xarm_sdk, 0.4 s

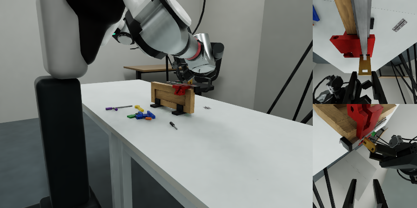R 421 -141 230, 56 75 -36, -30 59 75, 37. L 404 -57 200, 5 -34 -94, 99 15 0, 27. Camera -296 -916 328, 49 83 -25, 86 -51 0
right.set_servo_cartesian([421.1, -140.9, 229.9, 115.7, 33.6, 158.3])
right.set_gripper_position(639)
left.set_servo_cartesian([404.3, -57.2, 199.6, 180.0, 20.2, 98.8])
left.set_gripper_position(469)

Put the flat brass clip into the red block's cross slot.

right.set_servo_cartesian([421.1, -140.9, 229.9, 115.7, 33.5, 158.3])
right.set_gripper_position(633)
left.set_servo_cartesian([404.5, -57.7, 191.3, 180.0, 20.1, 98.7])
left.set_gripper_position(277)
